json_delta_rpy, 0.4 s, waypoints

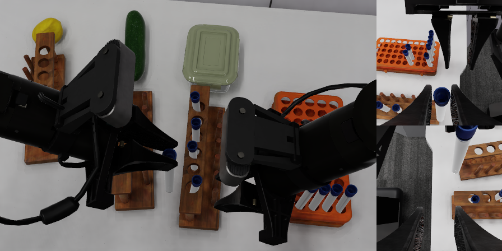R 197 -53 258, -4 57 -82, 100 1 -4, 24. L 217 21 300, 8 -79 -61, -100 -10 0, 15. Camera 11 -25 739, 49 5 -87, 9 -100 0

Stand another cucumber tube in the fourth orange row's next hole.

{"right": {"position": {"x": 4.0, "y": 13.9, "z": 3.4}, "rotation": {"roll": 0.0, "pitch": -1.1, "yaw": -0.6}, "grip": 0.25}, "left": {"position": {"x": -12.1, "y": -9.1, "z": 1.1}, "rotation": {"roll": -1.3, "pitch": 0.3, "yaw": -5.1}, "grip": 0.00}}
